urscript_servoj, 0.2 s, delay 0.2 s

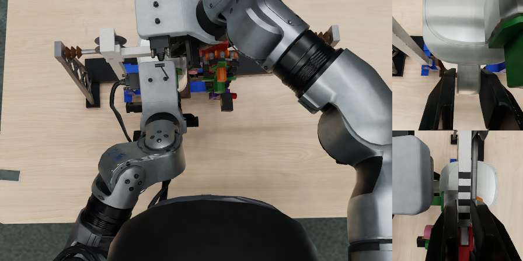R joints -96 -19 61 38 20 35 69, 335 53 237, -3 48 -88, 100 10 1, 11. L joints -23 10 -17 -21 -55 57 64, 298 74 143, 70 5 -72, 8 -100 1, 20. Camera 109 20 821, 18 0 -98, 2 -100 0
servoj([-1.6739, -0.3332, 1.0629, 0.6659, 0.3481, 0.6023, 1.2067]) # right
rq_move(222) # right
servoj([-0.4089, 0.1708, -0.3046, -0.3608, -0.9585, 0.9907, 1.1085]) # left
rq_move(192) # left

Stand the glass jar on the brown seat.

servoj([-1.6706, -0.3289, 1.0687, 0.6726, 0.3459, 0.5999, 1.2105]) # right
rq_move(255) # right
servoj([-0.3848, 0.1895, -0.3252, -0.3398, -0.9328, 0.9595, 1.0645]) # left
rq_move(255) # left
